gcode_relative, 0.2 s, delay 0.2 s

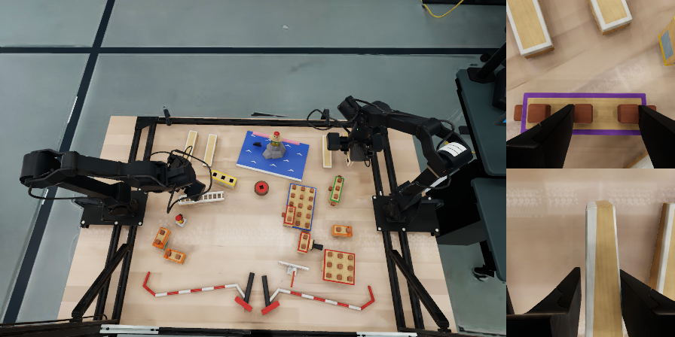R 225 -319 55, 1 0 -100, 1 100 0, 22. L 102 257 48, 44 -24 -87, -47 -88 0, 45. Camera -307 13 1034, 42 1 -91, 2 -100 0

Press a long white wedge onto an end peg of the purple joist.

T1 G91 G1 X2.2 Y2.7 Z9.8 A0.4 B-1.2 C-0.2 S0.0
T2 G91 G1 X0.0 Y0.0 Z0.0 A0.0 B0.0 C0.0 S0.0
